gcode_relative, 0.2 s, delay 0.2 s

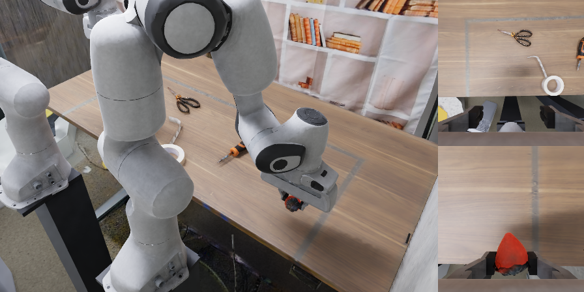R 301 -466 107, 0 0 -100, 0 -100 0, 38. L 323 242 303, -2 0 -100, -3 -100 0, 78. Camera -321 -679 845, 60 45 -66, 60 -80 1

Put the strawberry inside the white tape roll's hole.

T1 G91 G1 X0.1 Y0.5 Z-0.3 A0.0 B0.0 C0.0 S32.3
